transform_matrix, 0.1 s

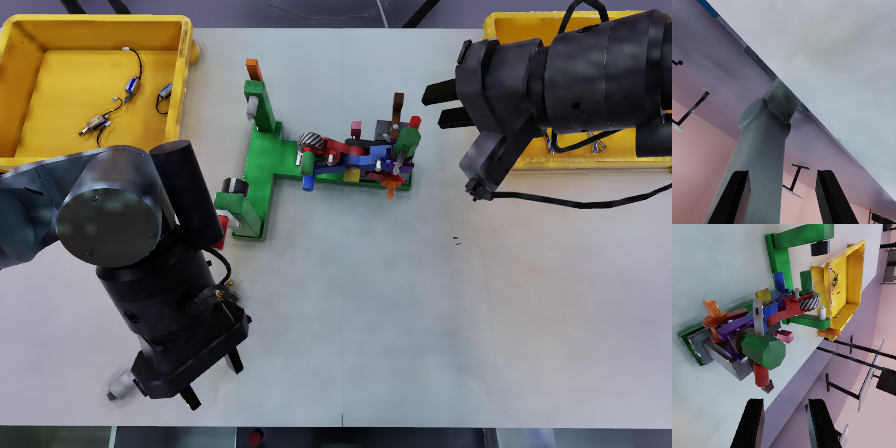R 398 -114 231, 27 69 -67, 23 62 74, 29. L 89 148 132, -67 -16 -73, 62 -67 -42, 45. Camera 143 3 602, 29 0 -96, 1 -100 0
right matrix: -0.933 0.234 0.273 0.398 0.359 0.625 0.693 -0.114 -0.008 0.745 -0.667 0.231; gripper: 0.029
left matrix: 0.419 0.617 -0.666 0.089 0.729 -0.666 -0.158 0.148 -0.541 -0.419 -0.729 0.132; gripper: 0.045

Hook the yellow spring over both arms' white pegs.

right matrix: -0.933 0.233 0.273 0.398 0.359 0.625 0.693 -0.114 -0.009 0.745 -0.667 0.231
left matrix: 0.487 0.610 -0.625 0.080 0.789 -0.614 0.015 0.146 -0.375 -0.500 -0.781 0.107
